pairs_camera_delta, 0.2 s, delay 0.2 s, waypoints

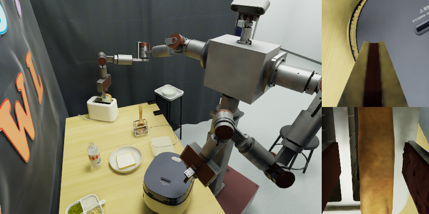R -447 -92 1568, -8 81 58, 21 -55 81, 39. L 110 307 816, -35 76 55, -60 -63 49, 0. Base. Camera 1010, 0 -83 -56

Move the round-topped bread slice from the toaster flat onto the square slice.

R: position x=+0 y=+0 z=+0 rotation rx=+0.1 ry=+0.2 rz=+0.3 grip=-11 | L: position x=+0 y=+0 z=+0 rotation rx=+0.0 ry=-0.1 rz=+0.0 | base forward=+0 left=+0 turn_left=+0.0
